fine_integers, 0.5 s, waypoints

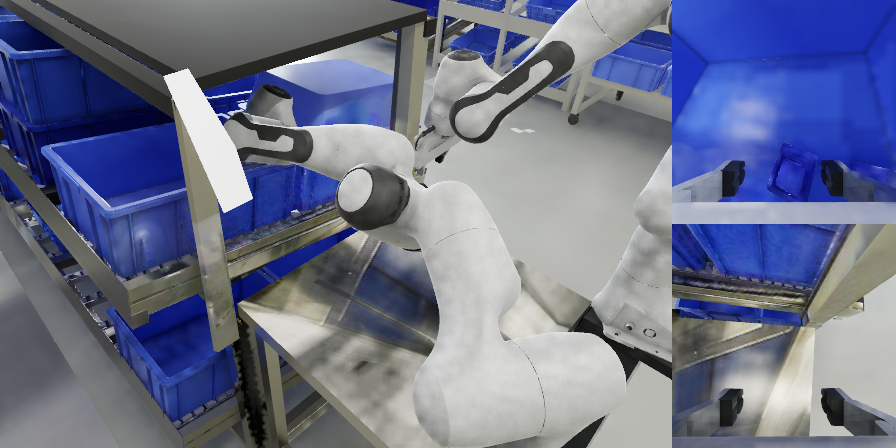R 509 -198 208, 14 2 -99, 8 -100 -1, 66. L 843 185 163, 35 36 -86, 15 -93 -33, 66. Camera -106 695 843, 58 -54 -61, -68 -73 0
50915,-19836,20779,-31163,-1305,-2211,6638,84270,18511,16265,-27254,-1178,-5365,6583

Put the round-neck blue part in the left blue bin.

50915,-19836,20779,-31172,-1328,-2209,6624,85139,17028,23681,-26310,-2269,-8973,6562
